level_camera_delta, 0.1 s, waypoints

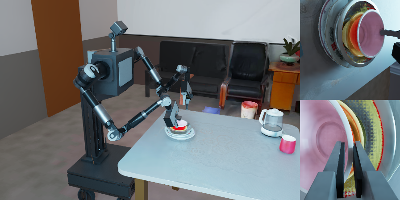R 178 776 1628, 34 87 36, -30 46 -84, 6. L 255 706 1814, -11 72 -68, -34 -67 -66, 82. Base. Head 0 46. Camera 874, 0 34 94, 100 0 0

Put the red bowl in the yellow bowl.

R499507500500499500499 L501499500500500501500 B500500500 E500499
